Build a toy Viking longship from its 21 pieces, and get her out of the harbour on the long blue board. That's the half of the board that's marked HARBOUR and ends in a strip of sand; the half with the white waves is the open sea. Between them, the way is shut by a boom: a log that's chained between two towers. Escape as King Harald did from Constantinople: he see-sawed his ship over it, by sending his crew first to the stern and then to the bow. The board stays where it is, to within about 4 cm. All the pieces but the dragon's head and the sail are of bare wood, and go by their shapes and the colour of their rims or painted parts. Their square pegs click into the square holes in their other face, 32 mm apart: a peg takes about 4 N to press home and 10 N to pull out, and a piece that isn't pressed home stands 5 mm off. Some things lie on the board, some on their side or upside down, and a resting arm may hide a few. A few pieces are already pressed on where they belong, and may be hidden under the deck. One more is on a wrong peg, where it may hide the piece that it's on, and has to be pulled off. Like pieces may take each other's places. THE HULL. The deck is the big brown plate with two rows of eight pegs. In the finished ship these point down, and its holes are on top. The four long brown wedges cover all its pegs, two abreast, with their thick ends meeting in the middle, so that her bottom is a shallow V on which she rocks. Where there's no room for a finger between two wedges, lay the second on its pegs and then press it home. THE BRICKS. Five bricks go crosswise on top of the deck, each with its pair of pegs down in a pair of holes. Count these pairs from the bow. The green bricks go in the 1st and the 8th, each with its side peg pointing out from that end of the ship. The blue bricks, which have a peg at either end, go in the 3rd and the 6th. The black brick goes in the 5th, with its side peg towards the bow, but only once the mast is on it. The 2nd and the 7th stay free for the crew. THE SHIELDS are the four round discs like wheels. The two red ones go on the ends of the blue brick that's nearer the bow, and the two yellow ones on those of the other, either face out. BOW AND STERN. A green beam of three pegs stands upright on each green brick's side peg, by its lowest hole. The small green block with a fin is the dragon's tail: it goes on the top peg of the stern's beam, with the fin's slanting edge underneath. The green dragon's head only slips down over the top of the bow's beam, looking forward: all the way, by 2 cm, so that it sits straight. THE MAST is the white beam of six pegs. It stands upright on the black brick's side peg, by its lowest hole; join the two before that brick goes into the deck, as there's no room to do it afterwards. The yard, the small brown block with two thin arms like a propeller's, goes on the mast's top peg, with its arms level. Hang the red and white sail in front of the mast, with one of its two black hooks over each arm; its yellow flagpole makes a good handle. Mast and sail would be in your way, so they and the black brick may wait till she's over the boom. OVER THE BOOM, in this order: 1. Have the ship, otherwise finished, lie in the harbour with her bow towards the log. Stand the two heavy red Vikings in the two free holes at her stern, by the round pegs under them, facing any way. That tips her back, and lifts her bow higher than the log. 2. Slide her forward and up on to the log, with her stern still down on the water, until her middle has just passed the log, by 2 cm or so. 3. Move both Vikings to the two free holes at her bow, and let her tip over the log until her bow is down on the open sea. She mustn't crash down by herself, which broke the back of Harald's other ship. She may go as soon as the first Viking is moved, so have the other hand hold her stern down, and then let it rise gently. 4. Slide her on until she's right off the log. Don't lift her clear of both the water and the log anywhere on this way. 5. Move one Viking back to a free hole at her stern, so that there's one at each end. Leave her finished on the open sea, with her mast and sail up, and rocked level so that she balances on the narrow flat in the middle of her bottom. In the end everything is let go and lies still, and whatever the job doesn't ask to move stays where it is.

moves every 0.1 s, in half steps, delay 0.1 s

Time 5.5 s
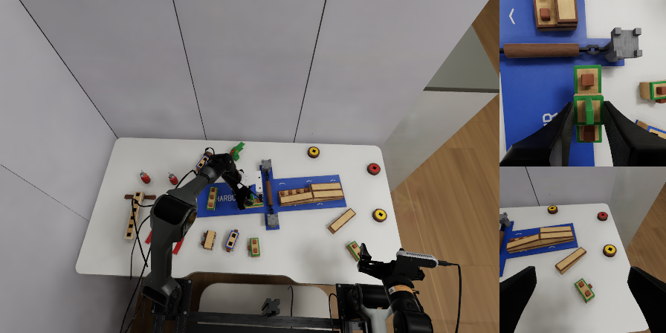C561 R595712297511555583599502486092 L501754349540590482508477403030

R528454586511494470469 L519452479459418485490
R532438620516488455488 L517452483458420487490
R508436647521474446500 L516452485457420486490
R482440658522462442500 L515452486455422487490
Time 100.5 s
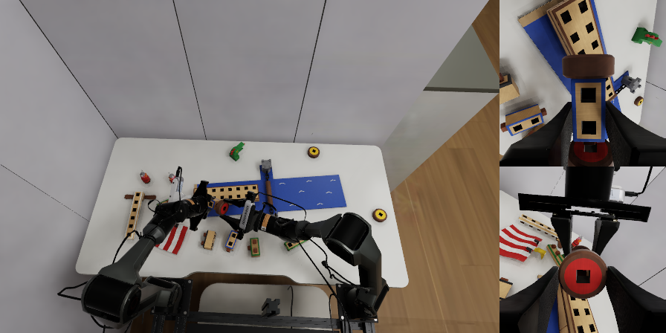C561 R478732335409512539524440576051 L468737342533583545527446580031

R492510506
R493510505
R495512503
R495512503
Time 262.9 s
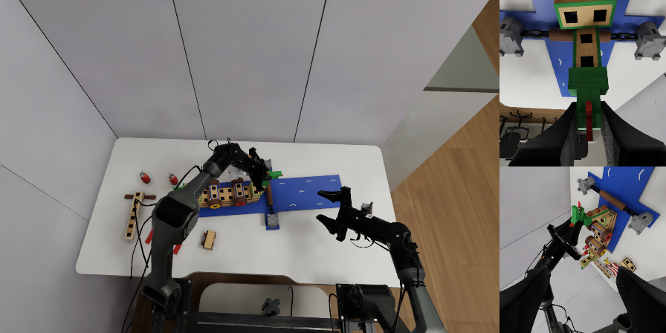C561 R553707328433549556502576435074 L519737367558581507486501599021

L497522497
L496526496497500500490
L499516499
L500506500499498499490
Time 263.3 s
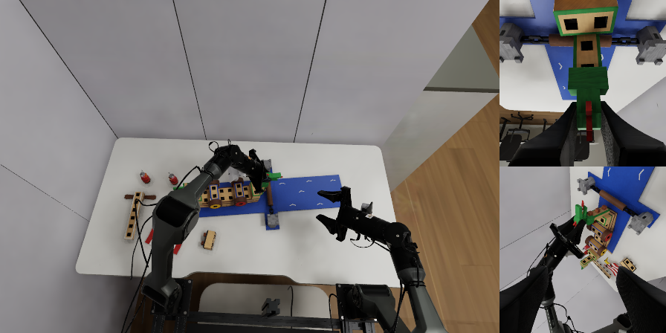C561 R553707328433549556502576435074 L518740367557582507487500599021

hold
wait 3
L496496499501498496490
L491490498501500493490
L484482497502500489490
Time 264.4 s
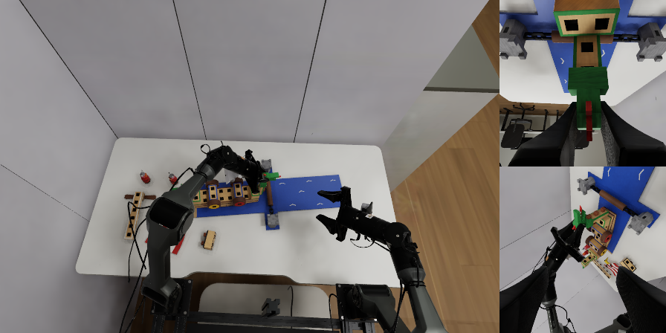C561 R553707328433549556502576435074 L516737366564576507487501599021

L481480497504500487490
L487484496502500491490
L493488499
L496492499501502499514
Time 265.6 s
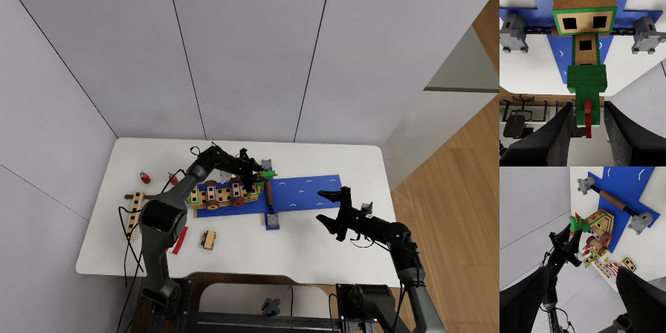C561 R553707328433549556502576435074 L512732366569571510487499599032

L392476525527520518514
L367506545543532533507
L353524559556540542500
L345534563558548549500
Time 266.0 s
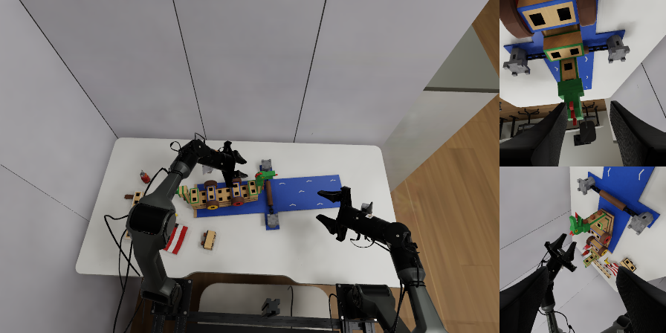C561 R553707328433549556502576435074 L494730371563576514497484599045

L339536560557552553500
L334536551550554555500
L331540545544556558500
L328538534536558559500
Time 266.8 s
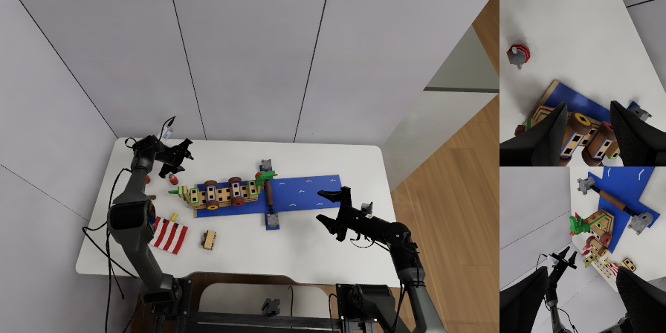C561 R553707328433549556502576435074 L440740382528592527568461562045

L321524493512564562500
L325522483505564561500
L329520476499562558500
L364532484497548546500
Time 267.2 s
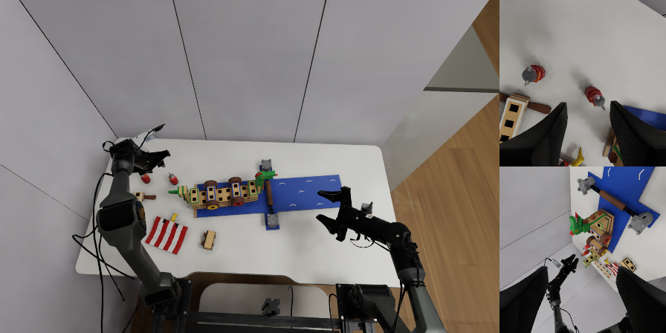C561 R553707328433549556502576435074 L411744379508596527594484531045

L401544494498536533500
L448534504498520520500
L478520507499512510500
L492510506500506506500
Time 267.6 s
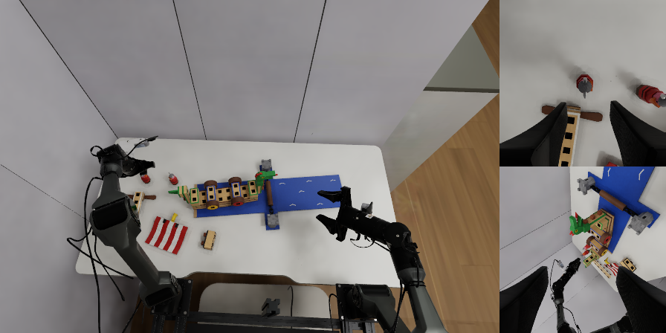C561 R553707328433549556502576435074 L396749376498597525599499513045

L495508506
L495508506
L495508503
L497506503
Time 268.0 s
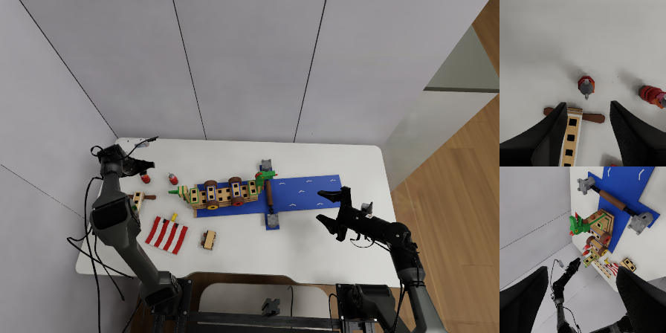C561 R553707328433549556502576435074 L395749377497597525599500512045

L499504501
hold
hold
hold
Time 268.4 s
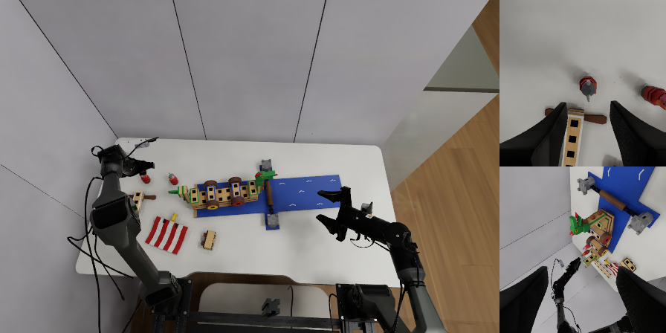C561 R553707328433549556502576435074 L395750377496597525599501511045

hold
L500518506
L501534511
L501546514500502500500
L504552514
L505550512
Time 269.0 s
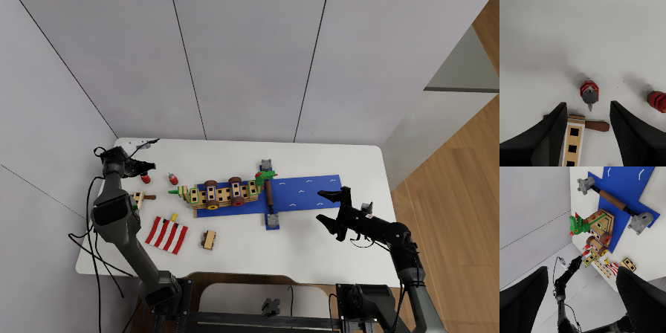C561 R553707328433549556502576435074 L394755379496597525599501511045

L503546511
L503528508
L504514504
L504504501500502497464
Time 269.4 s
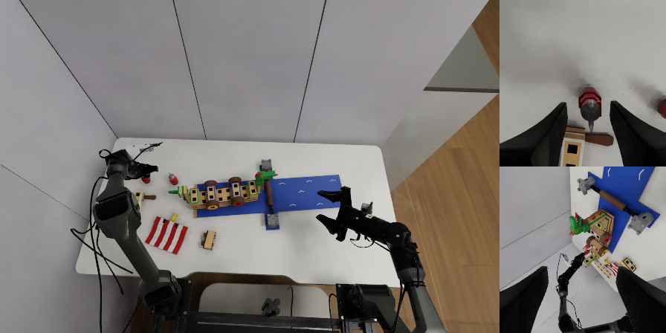C561 R553707328433549556502576435074 L394762380496597525599502511045

L506500500500502497463
L506500500499500499478
L506500500500498497488
L506500500500498497488
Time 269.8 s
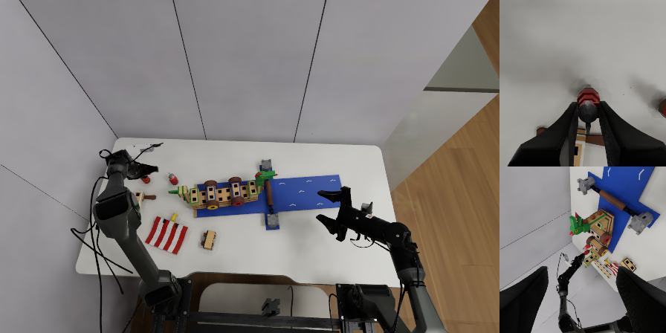C561 R553707328433549556502576435074 L394762380496597525600502509022

L503500500500500497488
L503474500
L503446500
L514406505506500502490
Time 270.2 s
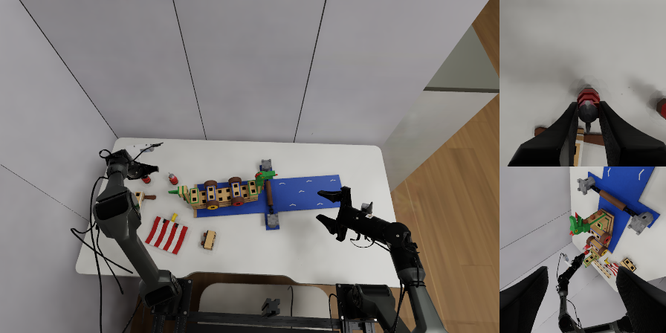C561 R553707328433549556502576435074 L395762380497597524600500509022

L525366511513500506490
L552340514522498509490
L571332507529498510490
L597348493526498507490
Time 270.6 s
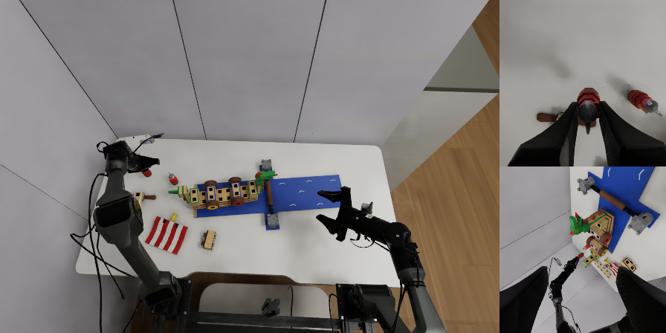C561 R553707328433549556502576435074 L401744380497596528600500510022

L615368479523498504490
L631400461517498499490
L639420449514496496490
L641442435511496494490
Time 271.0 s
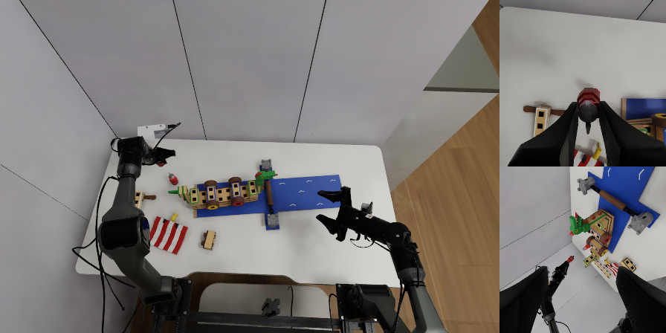C561 R553707328433549556502576435074 L422724377496592539600500510022

L640456427507496493490
L628496419497496495490
L618528415490494496490
L587572420479494503490
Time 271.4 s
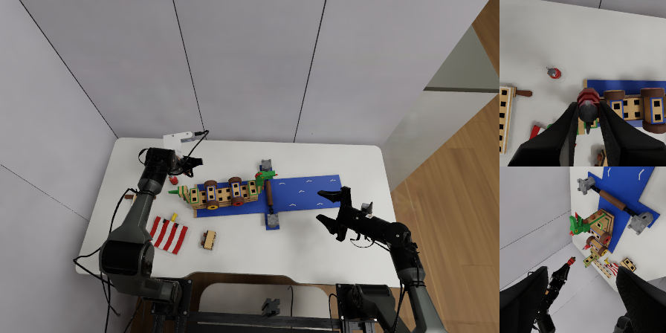C561 R553707328433549556502576435074 L447721364500592538599495511022

L563600430474494509490
L529594456482496508490
L510582480491498508490
L500544500
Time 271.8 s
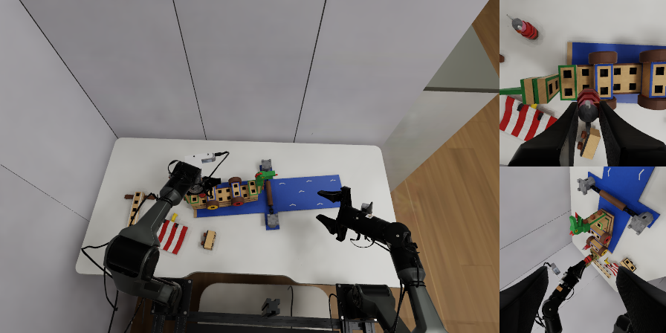C561 R553707328433549556502576435074 L458737352497597523599500514022

L499514510506500502490
L499498513507502501490
L498494511507502501490
L496494510
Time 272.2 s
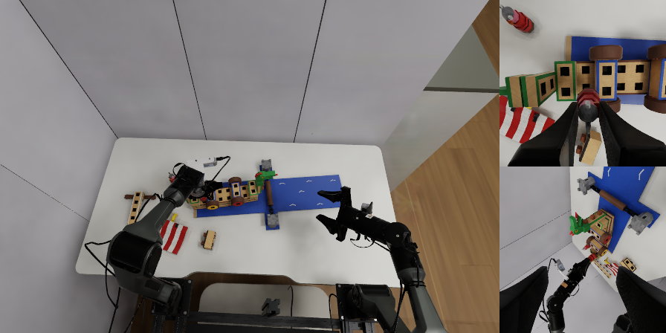C561 R553707328433549556502576435074 L458741351496597523599501514022

L496496507
L496496507
L499496504
L499496501
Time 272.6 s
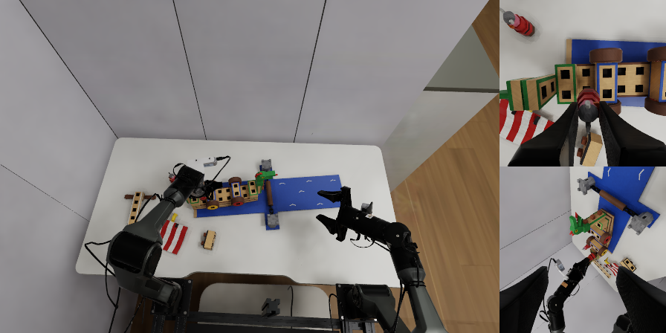C561 R553707328433549556502576435074 L458741352496597524599501514022

L499496501
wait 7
L500502500
L499504501
L497506500
L497506500
L497510500
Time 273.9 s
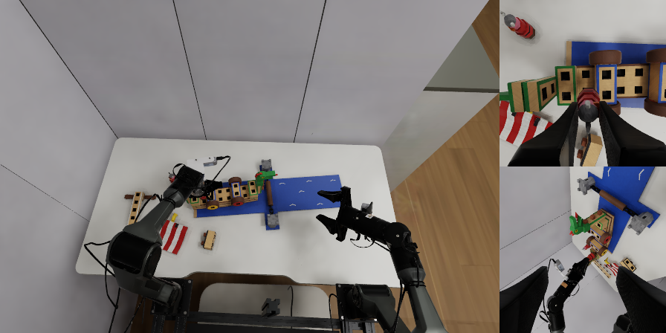C561 R553707328433549556502576435074 L458741352496597525599501513022

L497510500
L497512500
L499516499
L499520499
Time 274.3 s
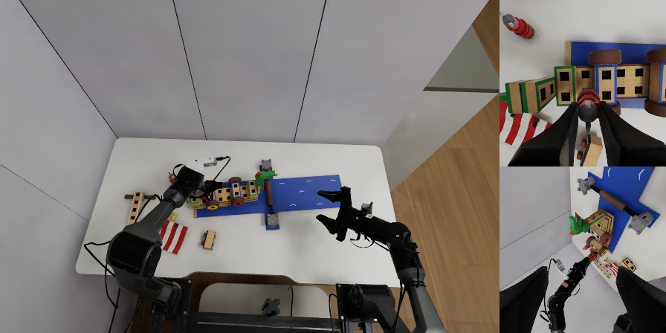C561 R553707328433549556502576435074 L458741352496597526599500513022

L497522500
L497518500
L497516500
L497512497
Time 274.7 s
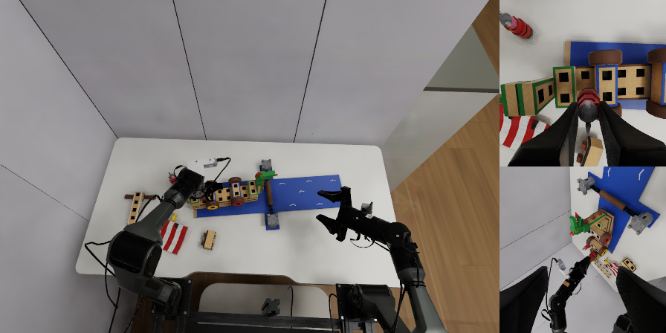C561 R553707328433549556502576435074 L458743353496596526599500513022

L497512497
L496512499
L496510499
L499508499
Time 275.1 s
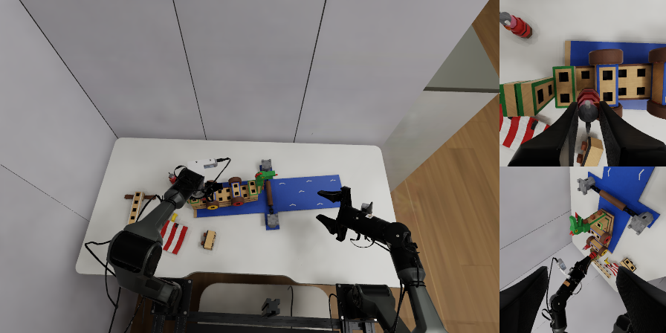C561 R553707328433549556502576435074 L458743352496596526599500513022

L499506499
L499506499
L499504499
hold
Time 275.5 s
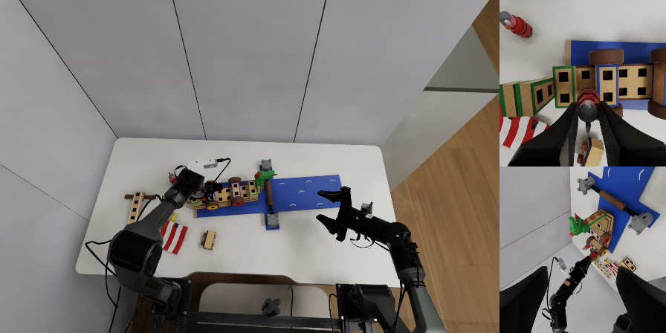C561 R553707328433549556502576435074 L458744352496597526599501513022

hold
hold
hold
hold
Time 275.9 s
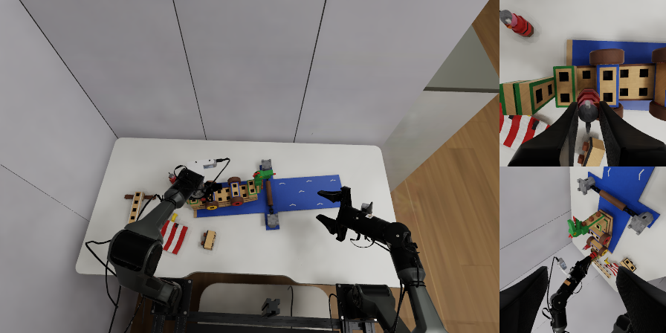C561 R553707328433549556502576435074 L457744352496597525599501513022

hold
L499496499
L496492499
L493494499
L491496498
L496496499
L501496499
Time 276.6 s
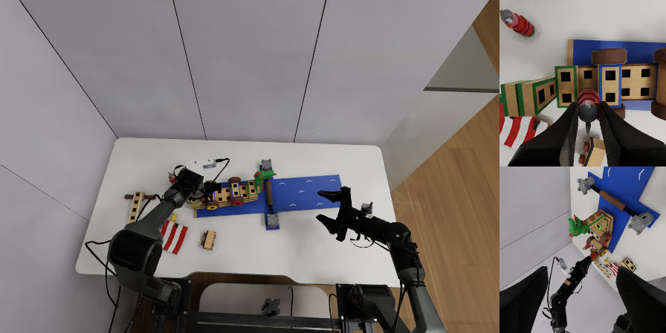C561 R553707328433549556502576435074 L457744352495597525599501513022

L506496500
L507496501
L507496501
L510496501
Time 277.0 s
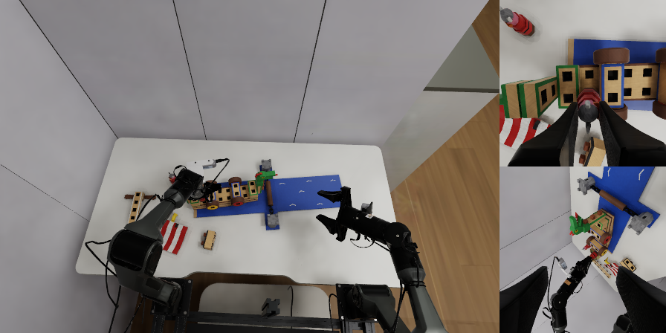C561 R553707328433549556502576435074 L457745352495597525599501514022

L507494501
L501494501
L499496501
L499498501
hold
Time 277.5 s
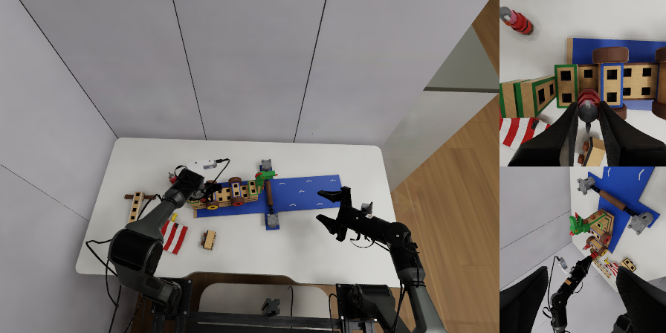C561 R553707328433549556502576435074 L457745352495597524599501514022

hold
L501496501
L501496501
L500496503
L499496501
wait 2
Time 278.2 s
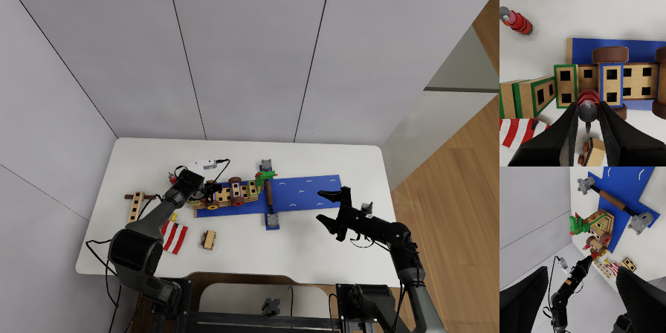C561 R553707328433549556502576435074 L457745352495597525599501513022

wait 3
L501502501
L503504503
L503512503
L501518501
L500520500
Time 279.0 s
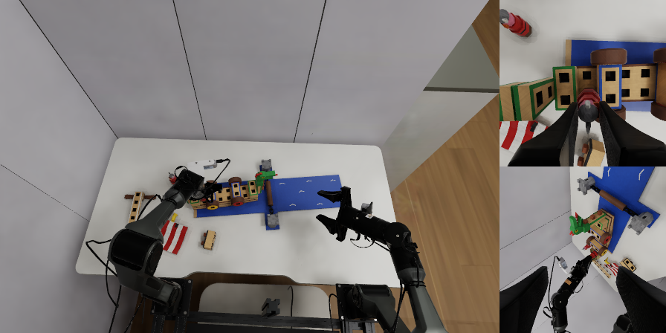C561 R553707328433549556502576435074 L458745353496597526599501513022

L499522499
L499520499
L499518499
L499518499
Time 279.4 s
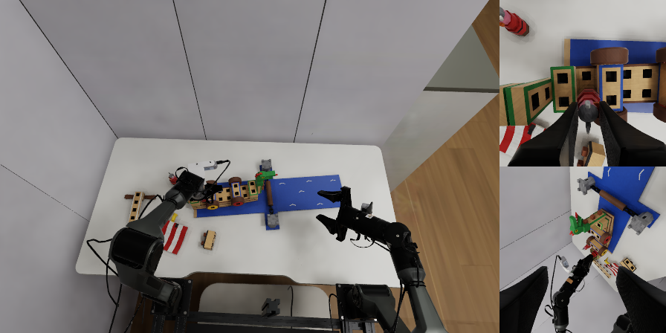C561 R553707328433549556502576435074 L458747353496597526599500513022

L499518499
L499520499
L497524497
L499518499
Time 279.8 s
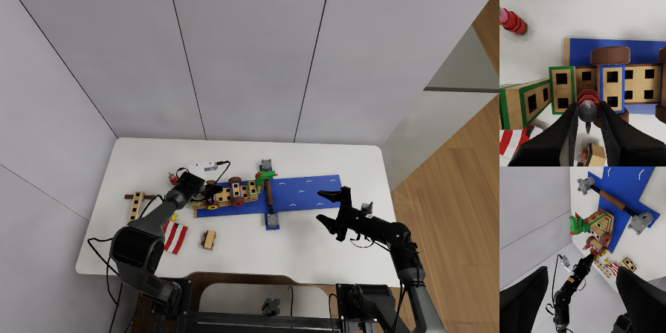C561 R553707328433549556502576435074 L458749353496597526599500513022

L500510500
L500508500
L500508500
L500508500
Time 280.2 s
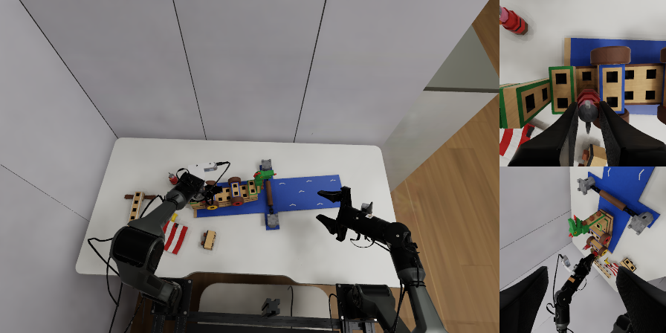C561 R553707328433549556502576435074 L457749352496596526599501513022

L500510500
L500510500
L503508500
L503506500
L503504500
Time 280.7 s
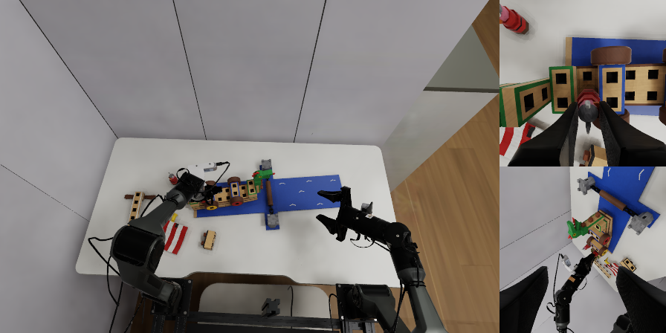C561 R553707328433549556502576435074 L457750352495597525599501513022

L504502501
L504502501
L504502501
L504500501
L504500501
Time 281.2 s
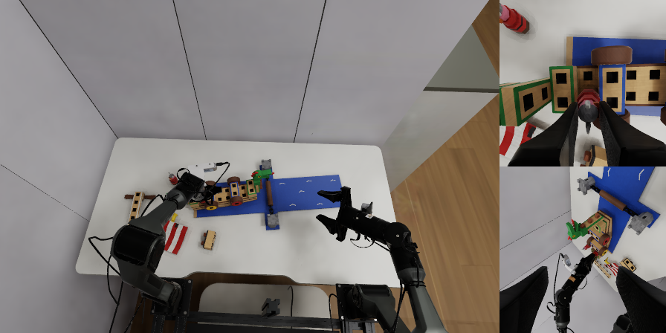C561 R553707328433549556502576435074 L457750352495597525599502513022

L504500501
L501494501
L500492500
L499492501
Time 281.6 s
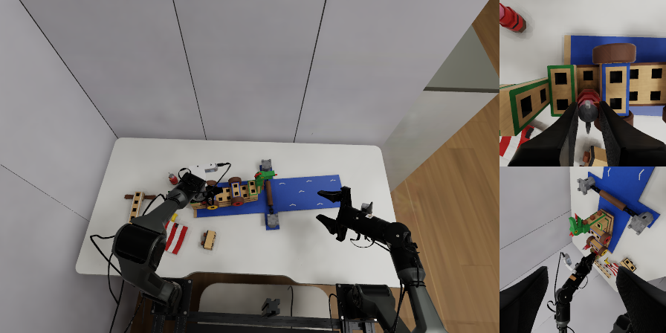C561 R553707328433549556502576435074 L457751352495597524599502513022

L501482499
L503470497
L501474499
L501482499
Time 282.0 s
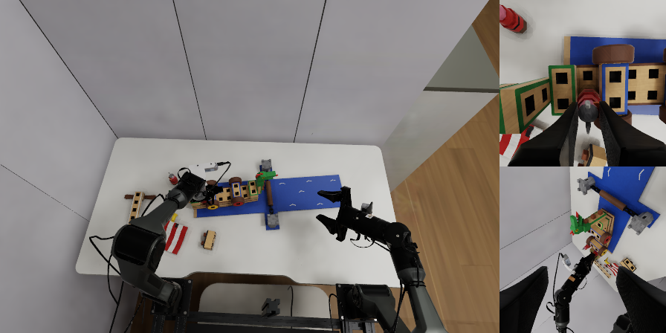C561 R553707328433549556502576435074 L458750352495597525599501513022

L500490497
L500492497
L499496499
L499498499
L500498497
L503496497
L504498496
L507498495
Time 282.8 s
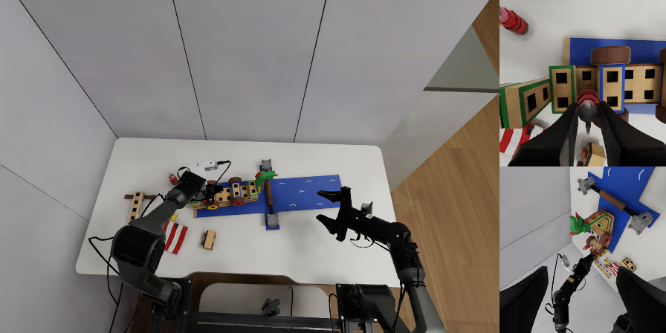C561 R553707328433549556502576435074 L458749353495597525599501513022

L504500496
L503500497
L501502499
L499504499
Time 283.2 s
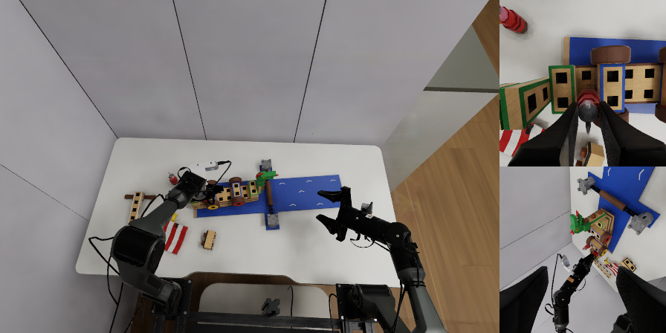C561 R553707328433549556502576435074 L458748352495597525599501514022

L496514496
L494526495499500501490
L496520499
L499512501500502500490
L500510500
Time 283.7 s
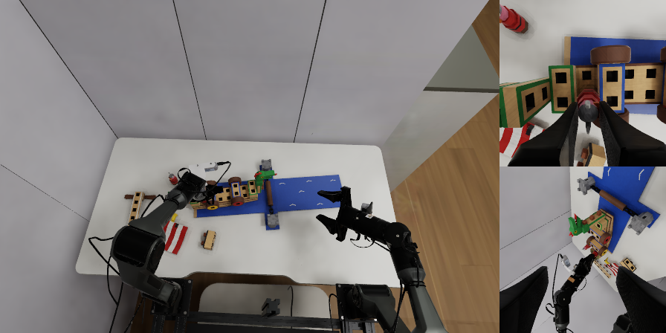C561 R553707328433549556502576435074 L458749352495597525599501514022

L500510500
L499510501
L500510500
L500510500
L500510500
L500510500
L500508500
L501506501
